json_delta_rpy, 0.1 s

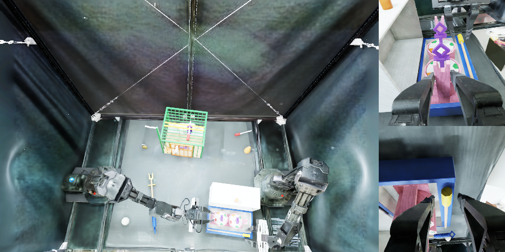R -239 -297 54, 5 41 -91, -99 12 0, 30. L -159 -122 101, -10 -97 -23, -99 11 -1, 22. Camera -216 10 1234, 44 -1 -90, 1 -100 2

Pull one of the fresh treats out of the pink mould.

{"right": {"position": {"x": -3.5, "y": 2.8, "z": 22.7}, "rotation": {"roll": -1.0, "pitch": 0.1, "yaw": -2.2}}, "left": {"grip": 0.00}}
